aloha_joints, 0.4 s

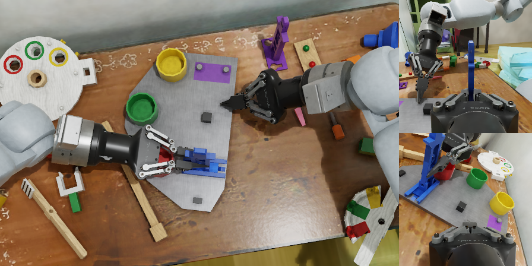R joints -25 62 -13 63 -3 17 -66, 560 -35 20, 7 76 -64, 89 24 38, 0. L joints 165 54 -76 -70 -81 -40 50, 445 4 61, -11 -95 -29, -99 12 0, 10. Camera 308 -7 864, 23 2 -97, 0 -100 -2
[2.879, 0.950, -1.327, -1.219, -1.422, -0.697, 0.873, 0.10, -0.436, 1.084, -0.224, 1.098, -0.059, 0.305, -1.157, 0.00]

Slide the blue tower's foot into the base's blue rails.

[2.878, 0.948, -1.327, -1.216, -1.422, -0.696, 0.875, 0.26, -0.437, 1.084, -0.235, 1.087, -0.068, 0.303, -1.163, 0.00]
